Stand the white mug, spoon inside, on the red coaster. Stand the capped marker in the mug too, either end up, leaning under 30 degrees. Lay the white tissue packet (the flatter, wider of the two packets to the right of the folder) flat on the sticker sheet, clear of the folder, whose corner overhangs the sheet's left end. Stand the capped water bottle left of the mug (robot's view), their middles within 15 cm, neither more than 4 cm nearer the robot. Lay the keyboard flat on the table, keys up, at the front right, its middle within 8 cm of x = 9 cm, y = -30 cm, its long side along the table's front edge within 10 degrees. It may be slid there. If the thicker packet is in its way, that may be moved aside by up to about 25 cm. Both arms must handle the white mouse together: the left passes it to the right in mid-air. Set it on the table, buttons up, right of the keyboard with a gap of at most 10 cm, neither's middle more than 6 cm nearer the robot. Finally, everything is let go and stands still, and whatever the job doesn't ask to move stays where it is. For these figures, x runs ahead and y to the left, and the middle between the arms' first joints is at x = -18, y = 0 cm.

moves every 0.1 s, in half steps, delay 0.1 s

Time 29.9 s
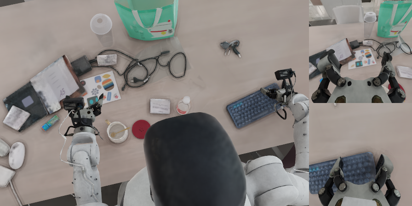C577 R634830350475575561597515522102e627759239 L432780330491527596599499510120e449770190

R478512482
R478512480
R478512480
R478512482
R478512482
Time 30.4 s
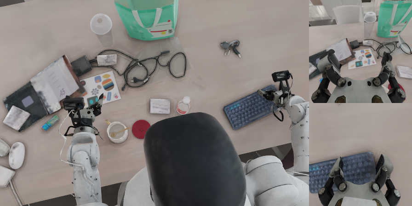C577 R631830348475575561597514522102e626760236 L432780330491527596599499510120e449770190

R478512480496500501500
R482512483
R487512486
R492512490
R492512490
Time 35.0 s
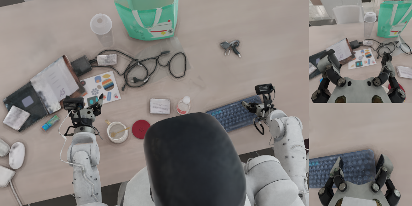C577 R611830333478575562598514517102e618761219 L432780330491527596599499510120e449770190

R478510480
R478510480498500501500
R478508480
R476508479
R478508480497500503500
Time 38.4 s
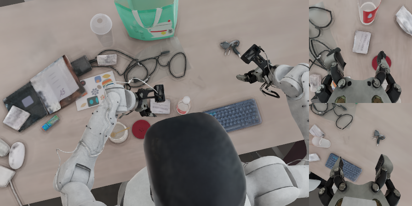C577 R591783356456577546572500569101e638745251 L502816326556582510510506401096e430760248

L509546506491526518500
L501524504497514510500
L495508503501504504500
L496502501
hold
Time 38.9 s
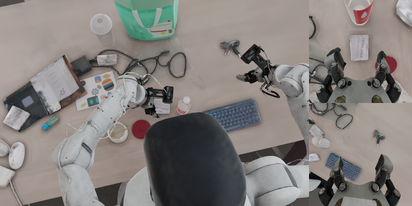C577 R591783356456577546572500570101e638745251 L505823326550586498494501400096e432749264

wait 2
L503516505
L503530511500498500500
L507536506
L508538500e513486520
L509530498e507478522
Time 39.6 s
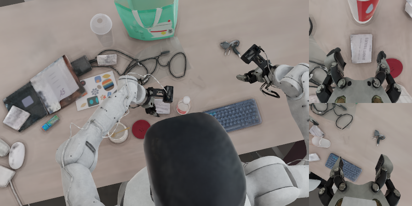C577 R591783356456577546572500570101e638745251 L506828328551586498495501400096e435750265

L498522501
L499510502499500502460
L500502500499500502460
L500500500500500500466
L500500500500500500485
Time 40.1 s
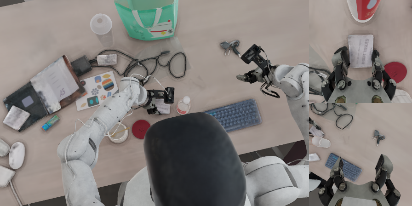C577 R591783356456577546572500570101e638745251 L506832328550587498495500400065e436747267

L500500500500500500486
L501500498500500500486
L500500500500500500486
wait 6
L500478500
L498458499
L476438512501486498490
L456428520501472498490e430464490
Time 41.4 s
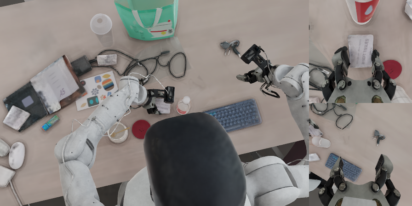C577 R591783356456577546572500570101e638745251 L506827328550587498498500400065e432746267

L425428528502462501490e418456481
L405430531503460503490
L393444536501456502490
L391456540502456501490
L384476540502456501490
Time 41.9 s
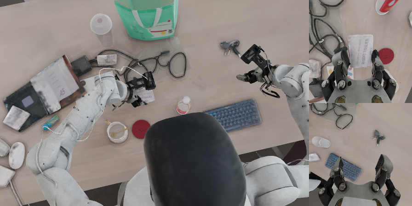C577 R591783356456577546572500570101e638745251 L485811336547587517534500406065e415738260

L380490539500454500490
L383512536500454500490
L383528536500454500490
L391550532498454499490
L397564531500454500490e510530486
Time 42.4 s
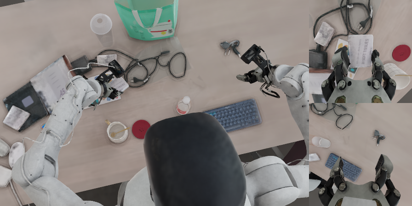C577 R591783356456577546572500570101e638745251 L455813346536586535569500427065e407737252

L424568522499464502490e518534492
L453568513498472499490
L480554507499486498490
L492542500
L501526498
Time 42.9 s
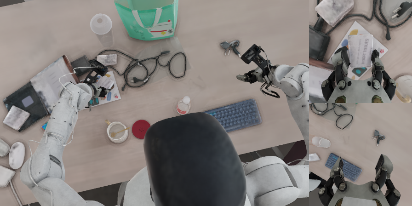C577 R591783356456577546572500570101e638745251 L440827351527586543584500446065e411743251

L503518497
L501510498
L501504498
hold
hold
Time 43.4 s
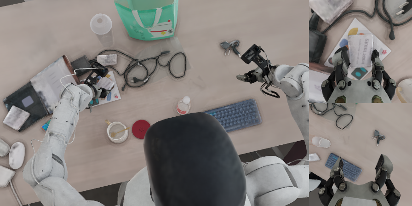C577 R591783356456577546572500570101e638745251 L440830351527586543584500446064e412744252

hold
L501502498500500500531
L500502500500500500531
L502500501500500500523
L500500500500500500506
hold
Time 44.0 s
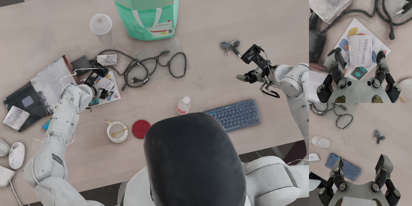C577 R591783356456577546572500570101e638745251 L441831350527586543584500446093e412744251

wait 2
L497474495
L492450490
L493426480502500501526
L499416471500498500526
L518422439498494501516
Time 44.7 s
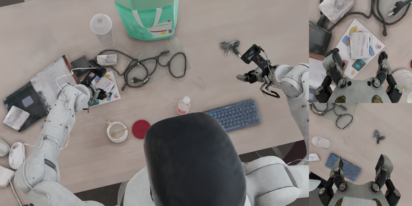C577 R591783356456577546572500570101e638745251 L439821347526587542585500447110e406741246

L533432411497490503500
L547448390496490501500
L550454387496490501500e471488427
L549466383495490503500e479492430
L551472383496490501500
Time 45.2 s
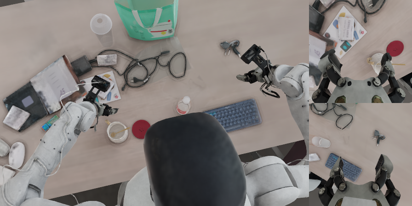C577 R591783356456577546572500570101e638745251 L447806323519589541590501457119e396735230

L549488383494490500500
L546496386493490502500
L536508408494494500500
L528514433496496499500
L511510466
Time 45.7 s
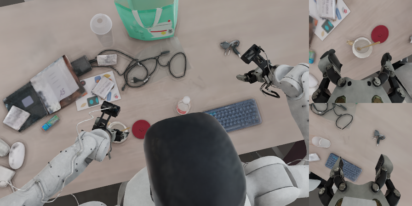C577 R591783356456577546572500570101e638745251 L457804298514591539594500465119e393732219

L508504486
hold
hold
L497526503
L495550505
L497566503
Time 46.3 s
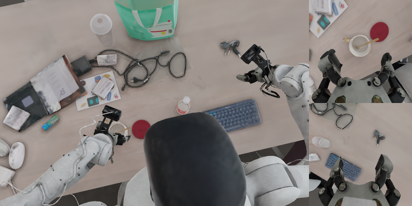C577 R591783356456577546572500570101e638745251 L458808295514591539594501466119e393733218

L500566506
L502560507
L502552507
L503530503
L502510501
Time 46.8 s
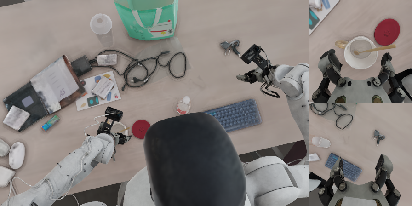C577 R591783356456577546572500570101e638745251 L458822297514591539594500466119e396739219

hold
hold
hold
L500500500500500500460
L500500500500500500460
L500500500500500500460
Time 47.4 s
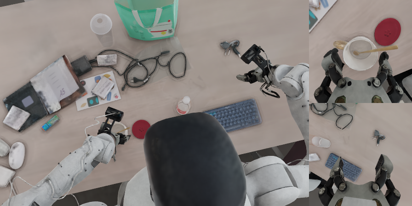C577 R591783356456577546572500570101e638745251 L459823297514591539594500466098e397740219

L500500500500500500476
L500500500500500500477
L500500500500500500477
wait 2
L500478500
L500456500
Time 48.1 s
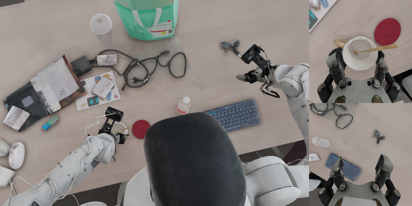C577 R591783356456577546572500570101e638745251 L459822297514592538594500466088e397739220

L508442508502520501490
L513442512504538501490
L522442512504550499490
L530440512502556499490
L545452518502556501490
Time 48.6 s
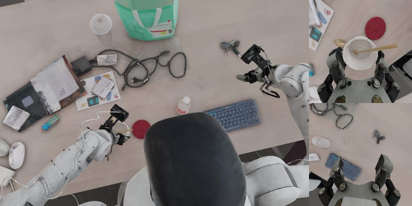C577 R591783356456577546572500570101e638745251 L463810296525592531580499439088e394735222

L556466523504556501490
L561494518504558499490
L560514516502558499490
L556532515500556500490e540540554
L554536516502556501490e544540555
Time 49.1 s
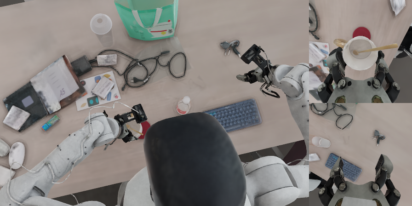C577 R591783356456577546572500570101e638745251 L477808299537592515537500407088e398738234

L543538511501546498490
L533536509501538498490
L515536506500520500490
L507536504
L502528501
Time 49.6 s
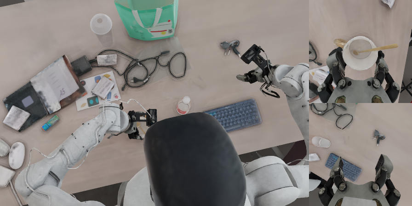C577 R591783356456577546572500570101e638745251 L485818301540591503505501400088e406744243

L503518497
L502504501e496490507
Le496488509
hold
hold
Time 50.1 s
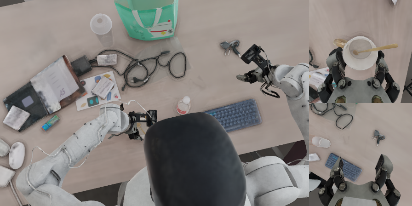C577 R591783356456577546572500570101e638745251 L485821301541591502505500400088e407745244

hold
L502500501500500500528
L502500501500500500528
L500500500500500500523
L500500500500500500506
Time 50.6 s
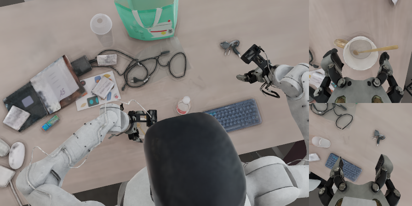C577 R591783356456577546572500570101e638745251 L485821301541591502505500400112e407744244

hold
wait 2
L494474498
L488448499
L480424505
L476412504
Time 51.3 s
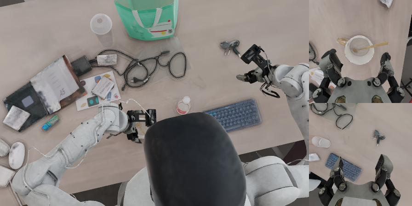C577 R591783356456577546572500570101e638745251 L484814300541591501505499400115e404741244

L451438506511522505460
L426470508519542507460
L408492505518550509460
L402498504518552509460e457370514
L390504501517556513466e467362516
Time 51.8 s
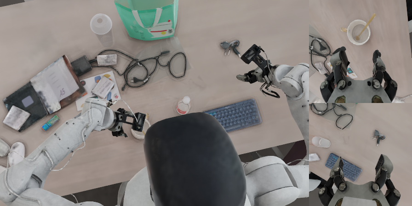C577 R591783356456577546572500570101e638745251 L470804301539592501476511404065e397728241

L381506498519560513481e476396498
L373508496521564514494e481420485
L372510494519566513500e485436480
L372514492519568513500e487446478
L374516492519566515500e490460477
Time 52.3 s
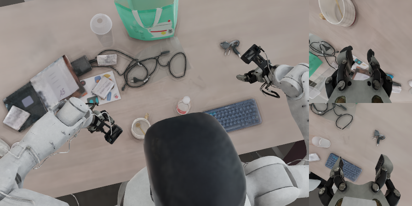C577 R591783356456577546572500570101e638745251 L447806302532595501433524430040e392709241

L384516495517558513500
L399516499518552509500
L403518500518550509500
L403520500518550511500
L403522500518552511500
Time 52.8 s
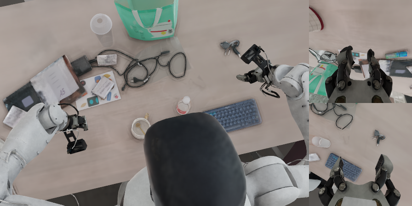C577 R591783356456577546572500570101e638745251 L420810301524597504405524480040e390703236

L403524498518552509500
L403526500518550509500
L403528498516550508500
L406530496516550508500
L403532498518552511500
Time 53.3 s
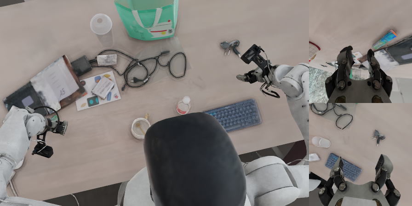C577 R591783356456577546572500570101e638745251 L398817302521597511407517532040e391703237

L389530496519558515500e611446692
L366526492520564520500e639510697
L370516491516560519500e632554662
L391506499514556516500e606582616
L428498506509542513500e573566570
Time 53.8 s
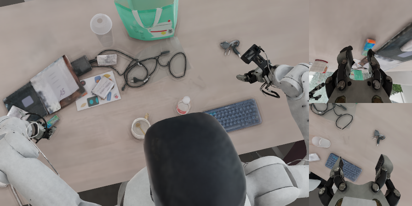C577 R591783356456577546572500570101e638745251 L381826301521596518421505562040e406699264

L467498502500526508500e537538532
L489502495497508505500
L497502495
hold
hold
